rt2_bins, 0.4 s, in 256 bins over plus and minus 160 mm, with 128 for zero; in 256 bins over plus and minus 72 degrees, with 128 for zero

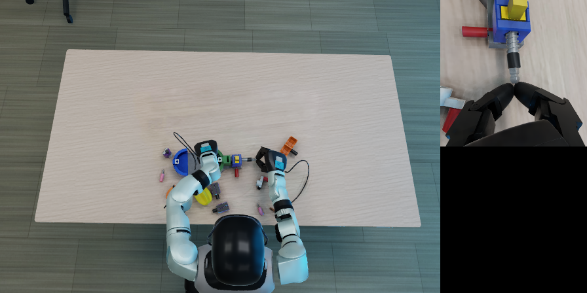R 370 -100 39, 22 51 -83, 96 1 26, 0, tips -9 80 122, -7 86 120, -47 42 56. L 357 74 54, -24 -25 -94, 97 3 -25, 0, tips 8 78 122, 8 84 125, 46 40 54. Camera 59 57 1200, 30 0 -95, 3 -100 1

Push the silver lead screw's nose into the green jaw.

0 128 128 128 128 128 128 255 128 128 128 128 128 128 128 128 128 128 121 128 128 128 128 255 128 128 128 128 128 128 128 128 128
